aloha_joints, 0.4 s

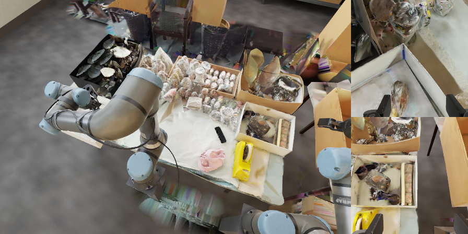R joints -72 -54 -110 -79 82 14, 376 -362 434, 48 0 -88, 3 -100 2, 87. L joints 2 -90 -119 -76 69 123, 222 687 149, 38 -24 -89, -50 -87 2, 70. Camera -156 59 1067, 47 20 -86, 40 -92 0
[0.027, -1.568, -2.071, -1.323, 1.198, 2.155, 0.80, -1.253, -0.949, -1.923, -1.377, 1.438, 0.245, 1.00]

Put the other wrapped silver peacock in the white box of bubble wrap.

[-0.096, -1.546, -2.108, -1.245, 1.259, 1.896, 0.80, -1.253, -0.949, -1.923, -1.377, 1.438, 0.245, 1.00]
